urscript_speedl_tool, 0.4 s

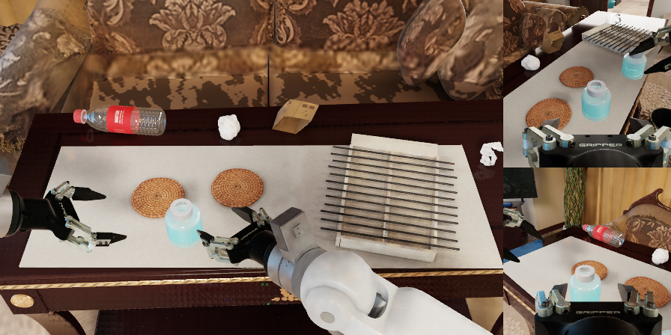R -75 757 598, -59 40 70, 77 1 64, 72. L -250 762 615, 70 58 41, 49 2 -87, 99. Camera 886, -2 72 69, 100 2 0

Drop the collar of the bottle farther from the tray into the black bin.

speedl(in_tool([0.011, -0.015, 0.025, 0.02, -0.02, -0.01]), a=5) # right
rq_move(82) # right
speedl(in_tool([0.010, -0.008, 0.020, -0.09, -0.04, 0.04]), a=5) # left
rq_move(12) # left
